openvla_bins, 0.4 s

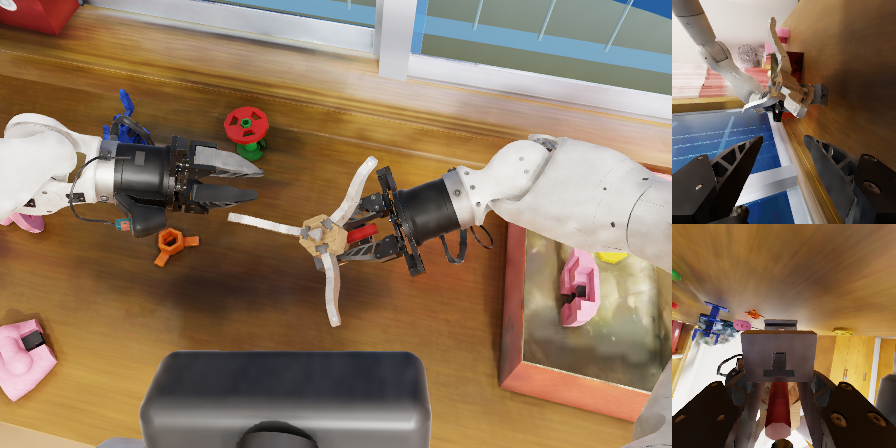R 1 22 820, -93 33 17, 28 92 -26, 30. L -110 -54 791, 96 9 26, -27 45 85, 55. Camera 854, -1 -49 -87

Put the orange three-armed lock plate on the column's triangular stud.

129 128 128 128 128 128 0 114 129 139 95 111 114 170
